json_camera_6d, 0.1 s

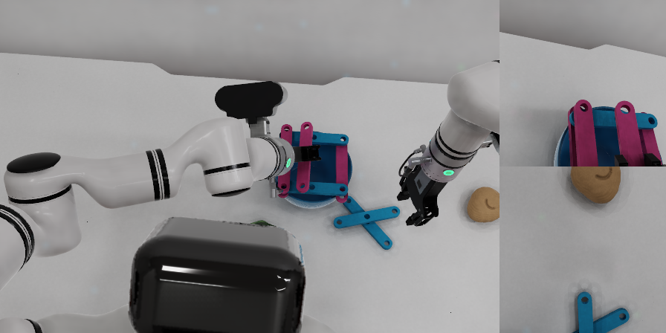R 258 65 1004, -9 49 87, 21 86 -46, 38. L 89 -20 1039, 36 -4 93, 93 -8 -36, 21. Camera 1055, 0 -47 -88
{"right": {"position": [0.258, 0.065, 1.004], "rotation": [0.974, -0.140, 0.176, 0.207, 0.862, -0.462], "gripper": 0.038}, "left": {"position": [0.089, -0.020, 1.039], "rotation": [-0.084, -0.996, -0.007, 0.931, -0.076, -0.357], "gripper": 0.021}}

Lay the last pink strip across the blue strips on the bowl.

{"right": {"position": [0.258, 0.065, 1.004], "rotation": [0.974, -0.140, 0.176, 0.207, 0.862, -0.462], "gripper": 0.038}, "left": {"position": [0.116, -0.023, 1.041], "rotation": [-0.104, -0.995, -0.004, 0.922, -0.095, -0.375], "gripper": 0.007}}
